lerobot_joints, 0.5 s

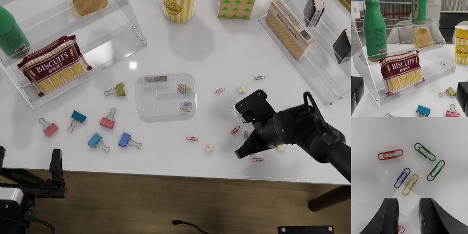R joints 20 93 -46 2 32 -12, 273 -176 38, 18 10 -98, 57 -82 2, 17. L joints -3 3 0 -1 7 0, 180 289 178, 100 -1 -3, -1 -100 -6, 90. Camera 7 6 850, 36 1 -93, 4 -100 0
{"right_j1.pos": 20.1, "right_j2.pos": 92.8, "right_j3.pos": -46.4, "right_j4.pos": 2.1, "right_j5.pos": 31.6, "right_j6.pos": -11.9, "right_grip.pos": 19, "left_j1.pos": -3.0, "left_j2.pos": 2.7, "left_j3.pos": 0.0, "left_j4.pos": -1.0, "left_j5.pos": 7.1, "left_j6.pos": 0.3, "left_grip.pos": 100}

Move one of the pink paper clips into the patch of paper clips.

{"right_j1.pos": 16.2, "right_j2.pos": 89.7, "right_j3.pos": -43.6, "right_j4.pos": 11.3, "right_j5.pos": 35.3, "right_j6.pos": -45.7, "right_grip.pos": 21, "left_j1.pos": -3.0, "left_j2.pos": 2.7, "left_j3.pos": 0.0, "left_j4.pos": -1.0, "left_j5.pos": 7.1, "left_j6.pos": 0.3, "left_grip.pos": 100}
